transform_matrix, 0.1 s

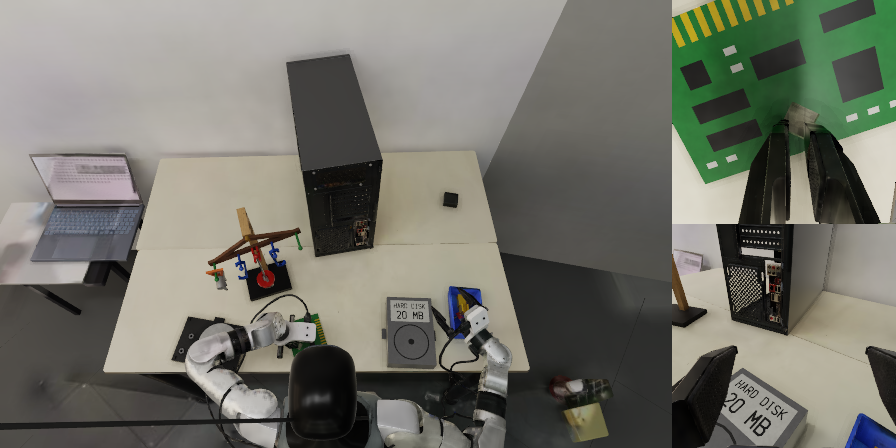R 280 -297 186, 85 52 -8, 52 -85 4, 81. L 225 103 15, -2 -27 -96, -100 3 1, 9. Camera -83 -37 1147, 53 2 -85, -1 -100 -3
right matrix: 0.045 0.523 0.851 0.280 0.075 -0.851 0.519 -0.297 0.996 0.040 -0.078 0.186; gripper: 0.081
left matrix: -0.026 -0.999 -0.019 0.225 -0.963 0.030 -0.267 0.103 0.267 0.012 -0.964 0.015; gripper: 0.009

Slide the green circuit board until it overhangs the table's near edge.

right matrix: 0.047 0.523 0.851 0.280 0.075 -0.851 0.519 -0.296 0.996 0.040 -0.079 0.185
left matrix: -0.041 -0.999 -0.032 0.202 -0.962 0.048 -0.268 0.127 0.269 0.020 -0.963 0.012; gripper: 0.008
